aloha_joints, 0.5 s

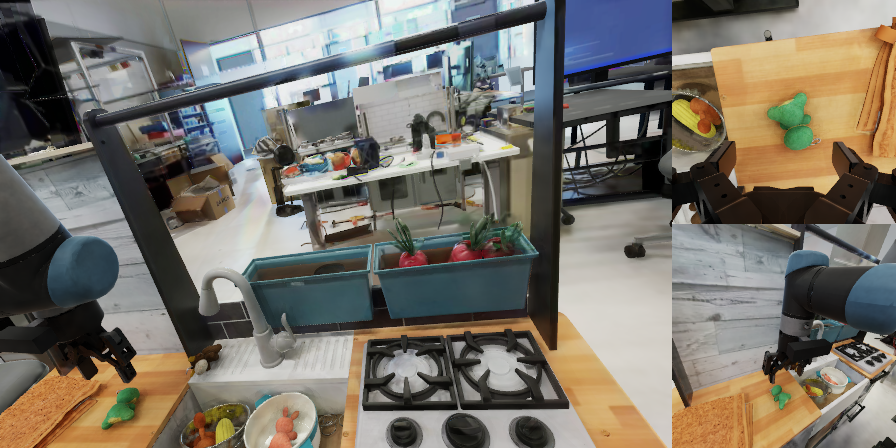R joints -171 7 70 -167 -89 193, 587 229 251, 0 1 -100, 8 100 1, 84. Camera 246 -323 625, 90 23 -38, 17 -96 -21
[-2.987, 0.120, 1.217, -2.911, -1.559, 3.376, 0.99]

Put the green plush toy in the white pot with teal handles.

[-2.965, 0.124, 1.190, -2.891, -1.559, 3.346, 1.00]
